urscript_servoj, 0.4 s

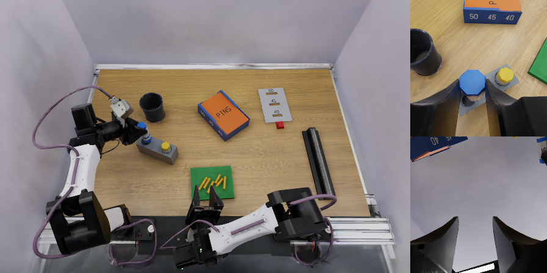R joints 104 110 69 -58 71 -60, 90 32 159, 92 19 -33, -6 93 35, 45. L joints 16 68 45 -18 62 35, 307 245 186, 57 -75 -33, -78 -62 4, 30. Camera -172 17 979, 49 1 -87, 0 -100 -1
servoj([1.8176, 1.9177, 1.2103, -1.0057, 1.2421, -1.0424]) # right
rq_move(121) # right
servoj([0.2706, 1.1907, 0.7776, -0.3091, 1.0734, 0.6153]) # left
rq_move(166) # left

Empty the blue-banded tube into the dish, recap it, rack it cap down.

rq_move(119) # right
servoj([0.2734, 1.2173, 0.7728, -0.2840, 1.0290, 0.6269]) # left
rq_move(255) # left
